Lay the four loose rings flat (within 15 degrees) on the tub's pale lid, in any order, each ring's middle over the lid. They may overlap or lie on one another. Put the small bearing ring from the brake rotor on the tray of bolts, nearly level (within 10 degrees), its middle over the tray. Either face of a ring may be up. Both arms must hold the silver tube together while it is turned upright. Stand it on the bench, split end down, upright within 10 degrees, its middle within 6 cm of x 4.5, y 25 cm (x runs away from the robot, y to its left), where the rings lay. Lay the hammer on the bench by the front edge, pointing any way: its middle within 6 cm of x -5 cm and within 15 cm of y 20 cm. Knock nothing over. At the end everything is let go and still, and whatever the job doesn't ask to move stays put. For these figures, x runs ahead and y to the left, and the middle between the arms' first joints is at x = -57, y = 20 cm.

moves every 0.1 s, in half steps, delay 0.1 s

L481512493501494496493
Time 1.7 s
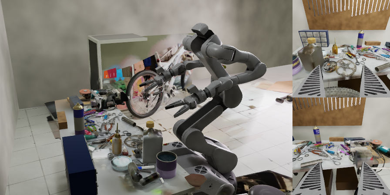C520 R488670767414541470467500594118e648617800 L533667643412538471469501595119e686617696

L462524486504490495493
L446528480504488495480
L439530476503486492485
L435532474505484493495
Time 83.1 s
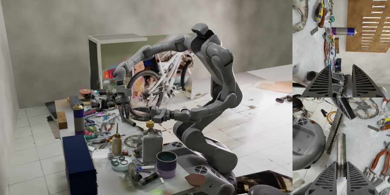C520 R461710707511592463425483436029e504617807 L476686679404505526495400499063e639661680

R497460490502516501504
R489448483499528502500
R482448481497536503500
R485462488499538502500
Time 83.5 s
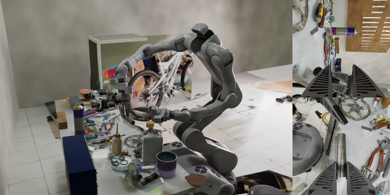C520 R461705705506592462417484447029e504615809 L476686679404505526495400499063e639661680

R487470489501538503500
R493450485500534500500
R500428483500528500500
R497426484499518502500
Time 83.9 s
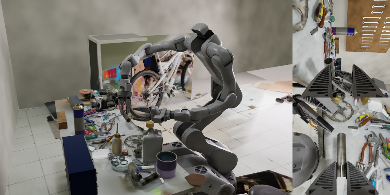C520 R459697703496592462406484470029e504614810 L476686679404505526495400499063e639661680

R501436485499512502500
R499462491499506502500
R498480495
R497490497
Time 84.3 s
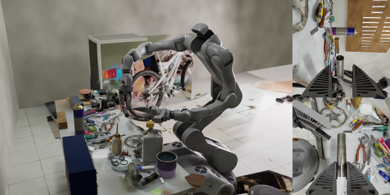C520 R459688701493592462404483477029e503611809 L476686679404505526495400499063e639661680

R497490497
R495490496
R495490496
R497492497
R499496497
hold
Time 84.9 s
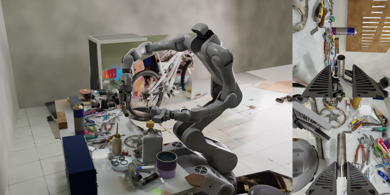C520 R459687701493592462404483477029e502611809 L476686679404505526495400499063e638661680

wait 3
L478502507500500500495
L455504511500500500495
L438504512500498500489
L433504510500498500493
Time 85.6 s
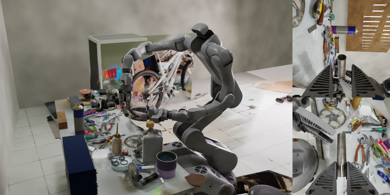C520 R459687701493592462404483477029e502611809 L471687682404505527495400499056e634662680

L449500507
L465498502
L483502500e490502488
L492502499e500500489
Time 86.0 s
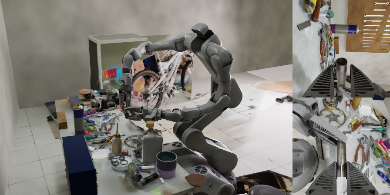C520 R459687701493592462404483477029e502611809 L462687684404504527495400499051e627664680

L498504493498498499494
L499502497500498500494
L499502497500498500488
L501502498501500498488
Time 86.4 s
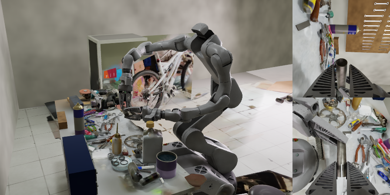C520 R459687701493592462404483477029e502611809 L462687683404504526495400499042e627664679

L500502500501500498488
L500500500500500500488
L500500500500500500494
L500500500500500500494
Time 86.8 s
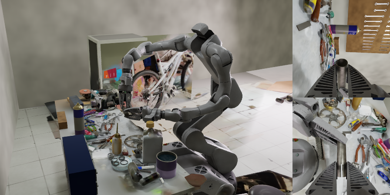C520 R459687701493592462404483477029e502611809 L462687683404505526495400499032e627664679

L500500500500500500494
L500500500500500500504
R498498499496502501500 L499494497494502500500
R499496497489504502500 L497488497489504502500
R497494497480506503500 L493482495478506501500
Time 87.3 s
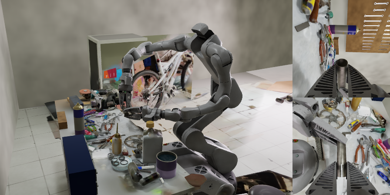C520 R459686700492591460404482478029e503612810 L462686683404505526495400501032e626664678

R498494495473508503500 L491476495472510500500
R496492494469510504500 L489470494468512501500
R496492492467512503500 L489470496465514502500
R496492492465512502500 L491468497463514503500
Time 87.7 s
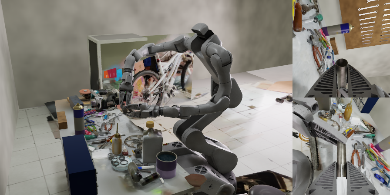C520 R458682698486580441403476490029e512616822 L459679680405509531499403523032e624664670

R499492491464512504500 L491468497463514503500
R497492490464512504500 L490468498463514502500
R497490490464512504500 L489468500463514502500
R498488489465512502500 L489466500463514503500
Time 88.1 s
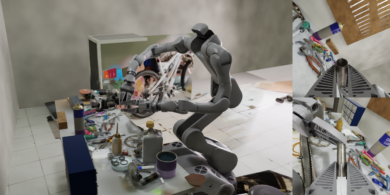C520 R456679695478562425404473505029e522620832 L457671679408516536504412547032e620662660

R498488487463512502500e551532525 L489466500463514503500
R497486484463512503500e550540516 L492466499463514502500
R501494485463512502500 L493470502463514502500
R500488483463512502500 L491468501463514503500
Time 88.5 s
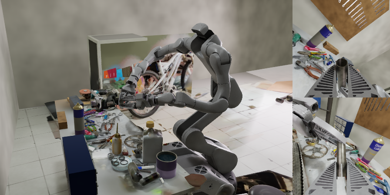C520 R455676692470541414406474520029e531627835 L455664678411523539510427567032e614658650

R498484482463512503500 L491466501463512503500
R499484480463512503500 L491468501463512502500
R499484480463512502500 L493470502463514502500
R499482478463512502500 L493468502463514503500
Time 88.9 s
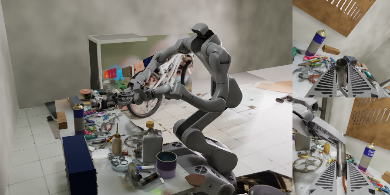C520 R453672689463520409408477532029e536635833 L453658678413530539517443581032e608654642

R499482478463512502500 L493468502463514503500
R499480478463512502500 L493470502463514502500
R498478476461512501500e541572428 L493470502463514502500
R498478476461512501500e542572413 L495470502463514503500
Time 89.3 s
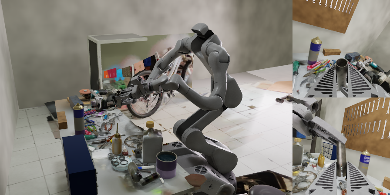C520 R452668685455497411412484545029e541647823 L451652678416538538526466591032e600646632

R500476477461512501500 L495470502463514503500e467434445
R499474478465512502500 L495472502467512503500e469430446
R497472478467510503500 L496470501471510504500
R500474483473508503500 L496474501477508504500
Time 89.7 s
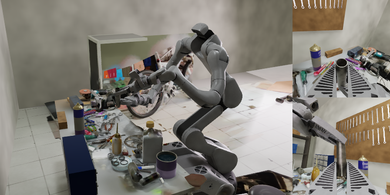C520 R450665681448476418416495554029e548658806 L449647679418546535533489594032e594635623

R499478485480506501500 L497480501482508502500
R501486492489502502500 L499488502491504501500e492466480
R503492497 L499492502e499478485
R502492501 L501494503
